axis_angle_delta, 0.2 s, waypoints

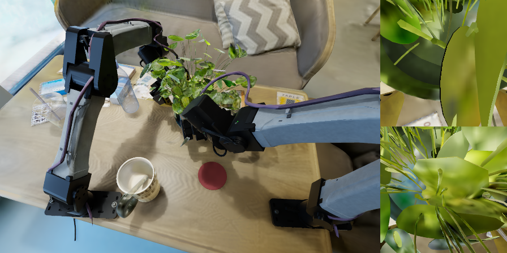R 245 -21 81, 69 21 -69, 29 -96 1, 94. L 362 67 71, -44 -59 -68, -83 55 5, 94. Camera -81 2 555, 54 3 -84, 4 -100 -1

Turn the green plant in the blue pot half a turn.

right position: -3.1 -2.1 0.4; rotation: -0.65 0.54 0.54 9.4
left position: 0.4 2.2 3.2; rotation: 0.58 -0.31 0.76 17.8
